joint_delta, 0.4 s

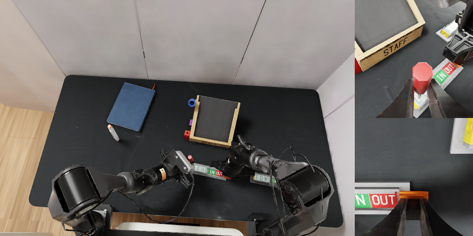R joints 29 102 -41 3 37 37, 202 -180 23, -10 1 -99, -17 -98 0, 14. L joints -56 101 -28 2 -36 -11, 221 -21 112, 46 -71 -54, -77 -62 16, 14. Camera -15 18 1012, 41 2 -91, 5 -100 1

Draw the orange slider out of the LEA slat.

R490495513495488489496 L502511513505533502486
